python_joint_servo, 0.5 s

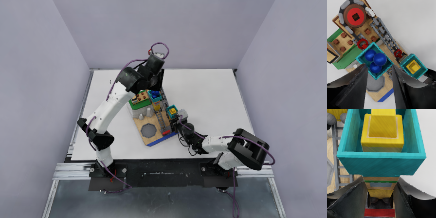R joints 54 81 18 48 27 7, 264 -61 95, 88 44 -21, 45 -89 1, 31. L joints -43 105 130 -70 -20 -22, 334 41 334, 71 -21 -67, -26 -97 3, 37. Camera -173 14 950, 51 -2 -86, -1 -100 1
right.servo_j([0.938, 1.407, 0.307, 0.841, 0.467, 0.119])
right.gripper.move(0.031)
left.servo_j([-0.754, 1.829, 2.265, -1.223, -0.349, -0.382])
left.gripper.move(0.037)

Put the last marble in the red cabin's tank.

right.gripper.move(0.017)
left.servo_j([-0.760, 1.912, 2.429, -1.373, -0.350, -0.389])
left.gripper.move(0.035)
